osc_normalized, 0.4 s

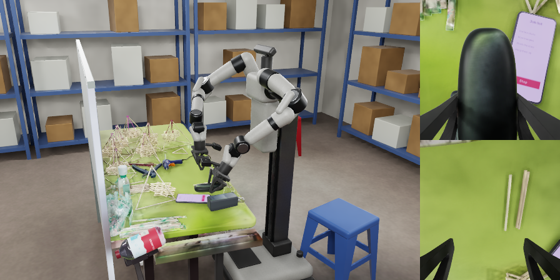R 381 85 94, -1 0 -100, 9 100 0, 72. L 414 332 94, 55 -11 -83, -18 -98 1, 53. Camera 918 1697 849, -32 -88 -34, -94 34 0

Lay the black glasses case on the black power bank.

[0.000, 0.000, 0.000, 0.000, 0.000, 0.000, -0.63, -0.304, 0.093, -0.103, 0.007, 0.008, 0.148, 0.07]
